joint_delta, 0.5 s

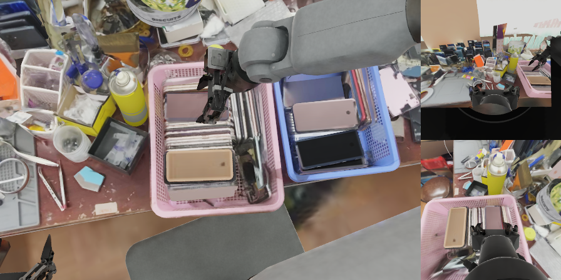R joints 41 53 -111 99 85 -22 -8, 468 -78 98, 15 37 -92, 93 -37 0, 79. L joints 118 -69 -72 -137 -24 32 32, 293 322 231, 78 -24 -57, -29 -96 0, 89. Camera 126 25 1090, 25 -10 -96, -36 -93 0

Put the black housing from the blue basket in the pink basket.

R627428445575488481449501
